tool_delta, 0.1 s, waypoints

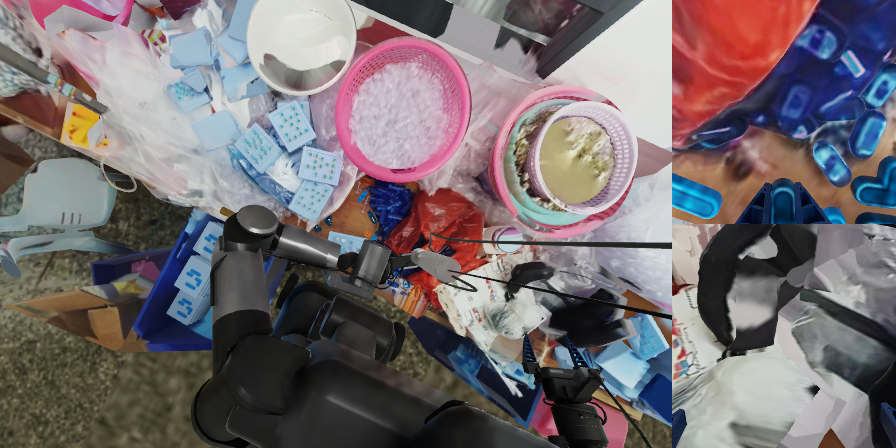R 562 840 -258, 8 60 80, 100 -2 -9, 101. L 131 960 -51, 25 97 4, 15 0 -99, 11. Camera 993, 0 100 6, 100 0 0

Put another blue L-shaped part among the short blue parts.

L496501514499500500489
